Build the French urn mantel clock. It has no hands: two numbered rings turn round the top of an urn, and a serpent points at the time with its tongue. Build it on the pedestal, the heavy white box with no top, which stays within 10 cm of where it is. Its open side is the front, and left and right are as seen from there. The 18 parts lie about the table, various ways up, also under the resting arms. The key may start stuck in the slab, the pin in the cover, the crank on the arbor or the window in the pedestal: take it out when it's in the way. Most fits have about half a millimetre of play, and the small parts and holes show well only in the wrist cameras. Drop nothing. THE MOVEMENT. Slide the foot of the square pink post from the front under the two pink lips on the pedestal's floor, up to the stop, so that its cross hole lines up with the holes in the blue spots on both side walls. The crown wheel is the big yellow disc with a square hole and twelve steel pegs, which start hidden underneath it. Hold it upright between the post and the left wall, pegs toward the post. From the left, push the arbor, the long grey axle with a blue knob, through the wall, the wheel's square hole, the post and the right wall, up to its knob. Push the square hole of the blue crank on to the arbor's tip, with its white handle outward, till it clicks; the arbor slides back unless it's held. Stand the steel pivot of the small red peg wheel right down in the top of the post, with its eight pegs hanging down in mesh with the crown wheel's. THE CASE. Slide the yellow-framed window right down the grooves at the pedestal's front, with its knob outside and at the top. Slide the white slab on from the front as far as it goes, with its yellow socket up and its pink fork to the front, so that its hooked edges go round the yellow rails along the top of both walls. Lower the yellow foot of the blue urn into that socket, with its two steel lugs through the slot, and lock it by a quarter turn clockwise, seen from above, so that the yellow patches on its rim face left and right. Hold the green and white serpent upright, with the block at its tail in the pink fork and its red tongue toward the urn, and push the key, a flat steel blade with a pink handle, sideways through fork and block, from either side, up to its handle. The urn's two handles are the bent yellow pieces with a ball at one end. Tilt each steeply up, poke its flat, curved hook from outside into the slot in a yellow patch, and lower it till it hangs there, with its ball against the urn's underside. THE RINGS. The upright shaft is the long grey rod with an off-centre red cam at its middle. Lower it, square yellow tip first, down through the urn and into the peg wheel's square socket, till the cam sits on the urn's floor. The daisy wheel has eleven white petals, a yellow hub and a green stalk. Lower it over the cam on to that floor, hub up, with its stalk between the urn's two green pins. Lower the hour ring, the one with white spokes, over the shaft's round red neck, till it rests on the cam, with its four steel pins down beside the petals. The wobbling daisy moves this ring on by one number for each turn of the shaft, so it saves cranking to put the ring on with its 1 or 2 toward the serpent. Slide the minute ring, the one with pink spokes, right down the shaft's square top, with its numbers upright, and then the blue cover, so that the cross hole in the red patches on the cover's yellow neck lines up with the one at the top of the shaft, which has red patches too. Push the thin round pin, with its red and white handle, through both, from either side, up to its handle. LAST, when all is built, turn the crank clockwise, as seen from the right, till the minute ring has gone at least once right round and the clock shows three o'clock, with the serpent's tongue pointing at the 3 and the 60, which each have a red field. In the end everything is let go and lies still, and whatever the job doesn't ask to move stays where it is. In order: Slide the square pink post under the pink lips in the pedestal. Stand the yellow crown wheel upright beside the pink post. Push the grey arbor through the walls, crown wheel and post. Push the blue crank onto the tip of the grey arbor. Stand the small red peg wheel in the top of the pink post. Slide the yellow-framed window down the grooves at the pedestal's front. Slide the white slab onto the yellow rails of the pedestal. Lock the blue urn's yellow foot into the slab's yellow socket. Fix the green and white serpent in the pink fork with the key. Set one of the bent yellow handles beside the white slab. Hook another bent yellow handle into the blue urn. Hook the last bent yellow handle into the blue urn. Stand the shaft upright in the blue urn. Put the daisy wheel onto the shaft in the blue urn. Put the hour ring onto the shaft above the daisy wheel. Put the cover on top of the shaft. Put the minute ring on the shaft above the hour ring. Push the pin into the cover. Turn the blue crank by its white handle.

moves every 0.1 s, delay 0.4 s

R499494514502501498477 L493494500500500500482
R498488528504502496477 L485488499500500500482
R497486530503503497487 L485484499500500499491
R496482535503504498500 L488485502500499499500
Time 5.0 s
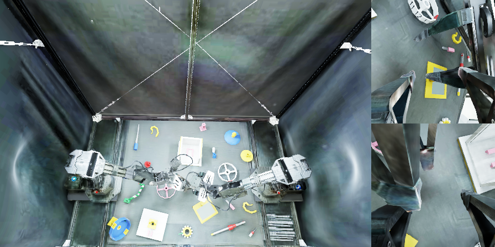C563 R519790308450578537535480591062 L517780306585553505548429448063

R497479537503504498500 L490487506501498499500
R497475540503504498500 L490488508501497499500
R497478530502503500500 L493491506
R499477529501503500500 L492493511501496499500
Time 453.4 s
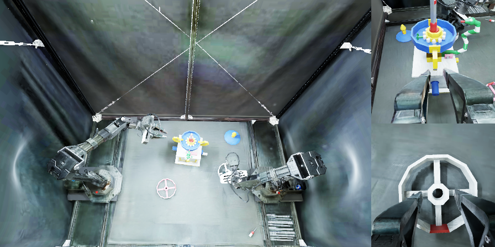C563 R570807328493587549598497519041 L484751361592537490489498401017

R500500501500501501479
R500500500500501501479
R500500500500500500487
R499500500500500500487
R500500500500500500487
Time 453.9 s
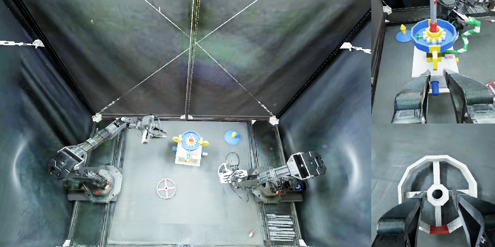C563 R570807328493587549598497519033 L484751361592537490489498401017

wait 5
R498484500
R496467501500499500490
R488452502499498503490
R481446502498497505490
R476442504498496507490
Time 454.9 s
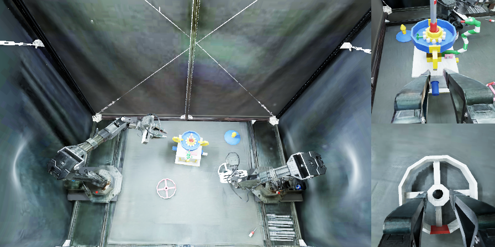C563 R570807328493587549598498518029 L484751361592537490489498401017

R474440506498495508490
R471439509498494507490
R470439511499493506490
R468441514499493504490
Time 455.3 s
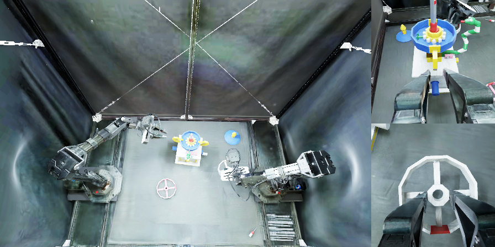C563 R567792329490587548597499522029 L484751361592537490489498401017

R468441516499492503490
R467443519500492502490
R467445522500492502490
R467446524500491501490
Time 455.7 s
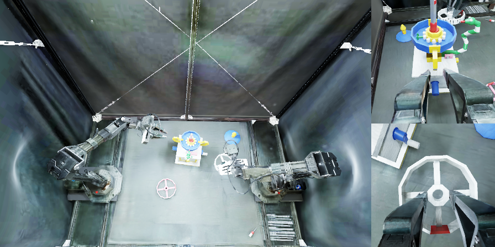C563 R558773332482587545595504531029 L484751361592537490489498401017

R468446527501491501490
R470445529502490502490
R471446531502489502490
R469448533502488502490
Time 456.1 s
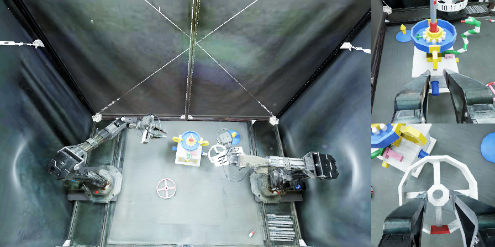C563 R549757337478588543592504540029 L484751361592537490489498401017

R468450534503487501490
R465461527503487501490
R464472520503489502490
R466482514502491502490
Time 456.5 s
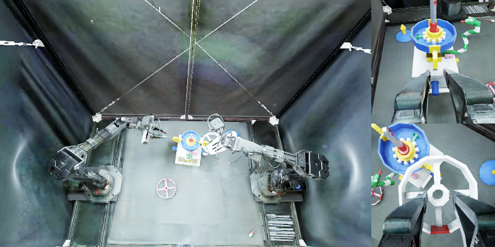C563 R537738348474588540584501554029 L484751361592537490489498401017

R470489506501493502490
R476494501501496503490
R480496498501497503490
R483496496501497503490
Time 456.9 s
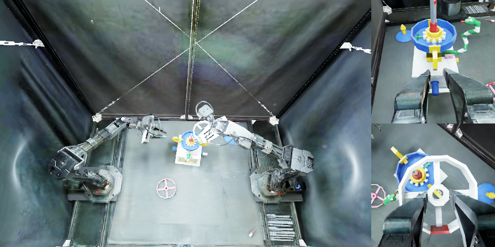C563 R526729357470587538576497565029 L484751361592537490489498401017

R484494495501497503490
R486493495501497503490
R488491495501498503490
R489491495501498503490
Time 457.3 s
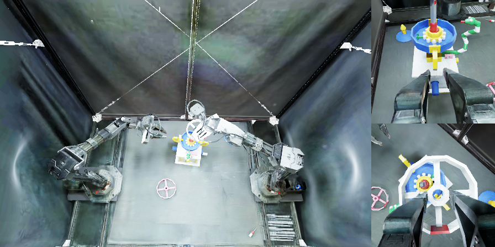C563 R518731359470588537573497568029 L484751361592537490489498401017

R489492495501498503490
R490492495501498503490
R492490496501498504490
R494488496501498504490
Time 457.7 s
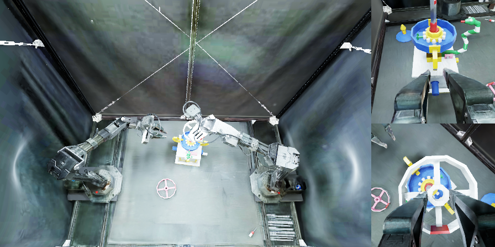C563 R515732359470588536572496569029 L484751361592537490489498401017

R496487496501498504490
R496488496501498504490
R497487496501498504490
R497488497501499504490
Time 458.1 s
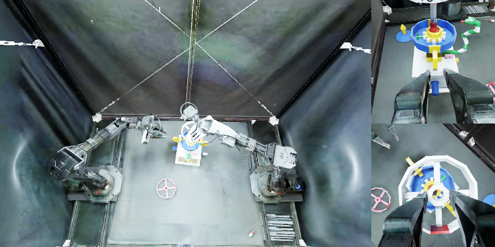C563 R513734358470588536572496570029 L484751361592537490489498401017

R497489497501499503490
R499490497
R500494498
R501497499
R502496500
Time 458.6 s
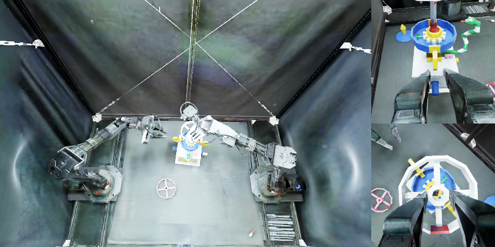C563 R512733358468588536571497570029 L484751361592537490489498401017

R501497500
hold
hold
hold
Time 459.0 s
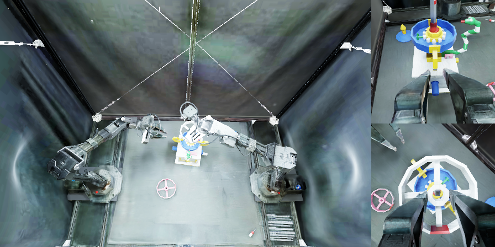C563 R511731357467587536571497571029 L484751361592537490489498401017

hold
R501504500
R501510500
R501514500
R500517500
R501516500
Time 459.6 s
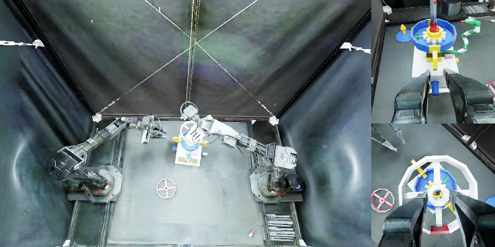C563 R512731357467587536571498571029 L484751361592537490489498401017

R501514500
R500512500
R501512500
R500513500
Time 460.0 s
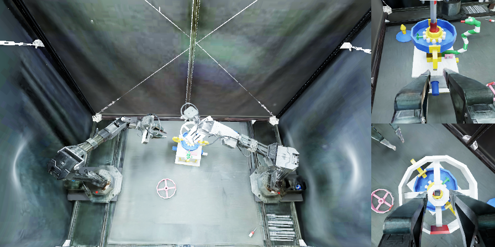C563 R512733357466587536571498571029 L484751361592537490489498401017

R501516500
R500520500
R501522500
R500516499
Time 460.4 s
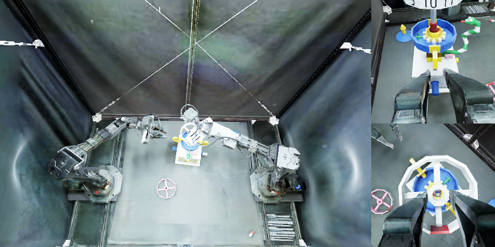C563 R512736357466587536571498571029 L484751361592537490489498401017

R500515499
R501515500
R501516499
R501512499
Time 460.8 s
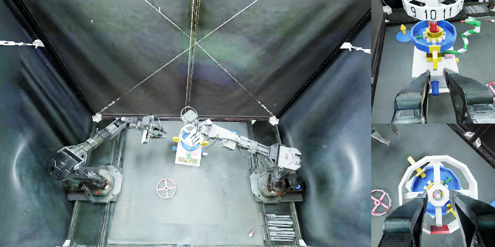C563 R512741357466587536571498571029 L484751361592537490489498401017

R501512500
R501512499
R501513499
R501513499
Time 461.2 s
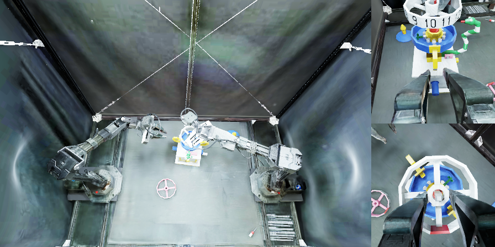C563 R512744357466587536571498571029 L484751361592537490489498401017

R501511500
R500508499
R500506499
R501506499
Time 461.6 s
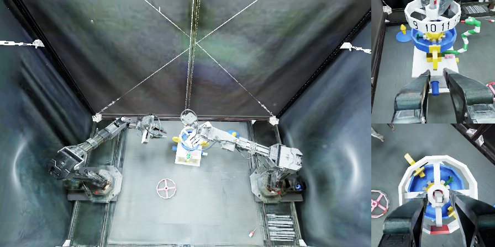C563 R512746357466587536571498571029 L484751361592537490489498401017

R501506498
R501506499
R500505499
R500503500
R501503500
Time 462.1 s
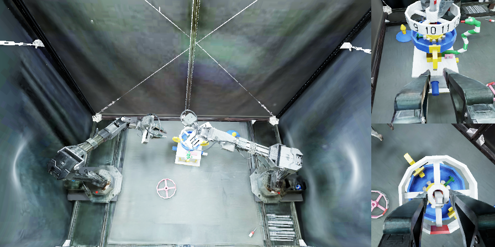C563 R512748357466587537571498571029 L484751361592537490489498401017

hold
hold
hold
hold
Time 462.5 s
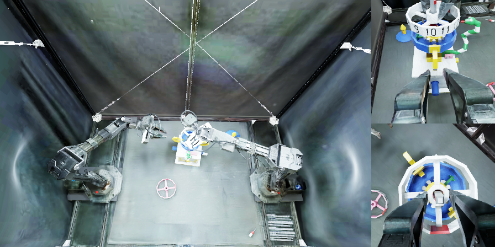C563 R512749357467587536571498570029 L484751361592537490489498401017

hold
R500502500
R500503500
R500503500
R499503500
R499503500
R499503500
R499503500
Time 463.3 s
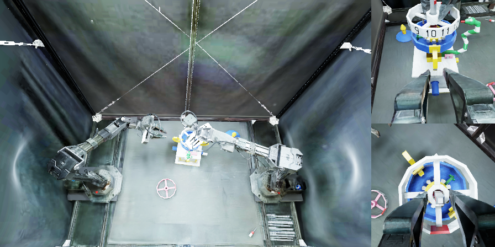C563 R512749357467587536571498570029 L484751361592537490489498401017

R500503500
R500503500
R500504500
R500505500
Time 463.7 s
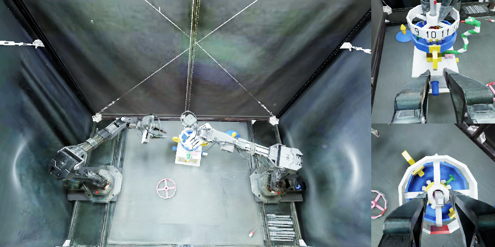C563 R512750357467587536571498570029 L484751361592537490489498401017

R500504500
R500504500
R499504500
R500504500
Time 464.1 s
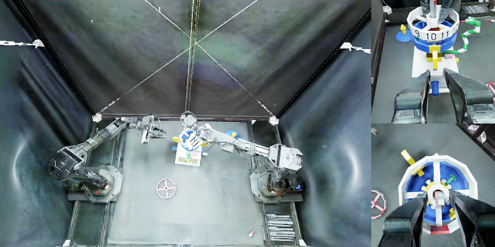C563 R512751357467587536571498570029 L484751361592537490489498401017

R499504500
R499504500
R500504500
R500504500
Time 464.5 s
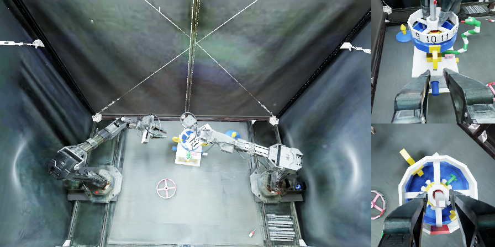C563 R512753357467587536571498570029 L484751361592537490489498401017

R500505500
R499504499
hold
hold
